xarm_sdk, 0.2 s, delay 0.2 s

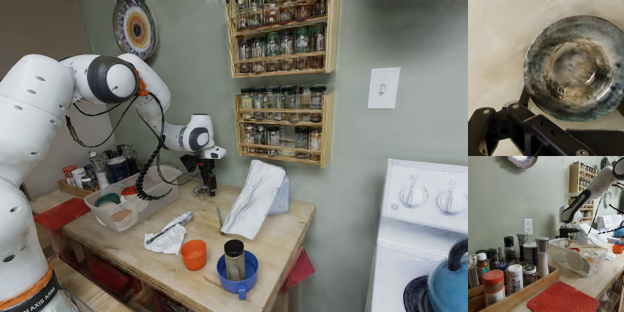R 658 31 5, -2 1 -100, 57 82 0, 85. Camera -64 -598 518, 78 52 -35, 53 -85 -8
arm.set_servo_cartesian([657.9, 30.6, 5.2, -179.8, -1.0, 145.1])
arm.set_gripper_position(821)

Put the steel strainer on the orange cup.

arm.set_servo_cartesian([652.4, 33.9, 9.0, -179.9, -0.2, 144.3])
arm.set_gripper_position(823)
